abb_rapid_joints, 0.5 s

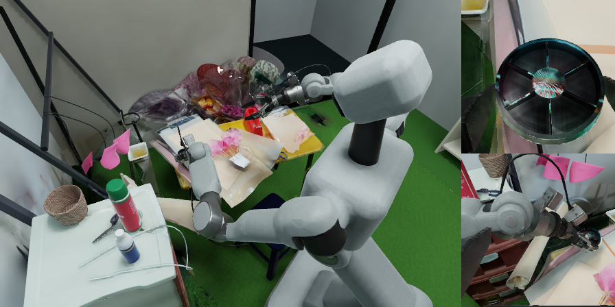R joints 3 0 -41 122 91 -16 -14, 485 -150 410, 62 70 -36, 70 -70 -16, 99. L joints 9 -80 31 -56 -62 37 -19, 747 -27 85, 64 -26 -73, -37 -93 0, 83. Camera -47 593 1135, 43 -54 -73, -78 -63 0
T_ROB_R: MoveAbsJ [3.5,0.2,-41.0,122.4,91.4,-16.1,-13.6], vmax, fine, tool0;
T_ROB_R: g_MoveTo 99.5;
T_ROB_L: MoveAbsJ [8.7,-80.3,31.4,-55.7,-62.1,36.7,-19.1], vmax, fine, tool0;
T_ROB_L: g_MoveTo 82.5;

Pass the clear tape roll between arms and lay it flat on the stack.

T_ROB_R: MoveAbsJ [4.5,-3.5,-40.0,127.3,86.7,-14.5,-12.8], vmax, fine, tool0;
T_ROB_R: g_MoveTo 100.1;
T_ROB_L: MoveAbsJ [6.4,-81.9,39.5,-48.8,-66.9,30.3,-17.3], vmax, fine, tool0;
T_ROB_L: g_MoveTo 42.2;
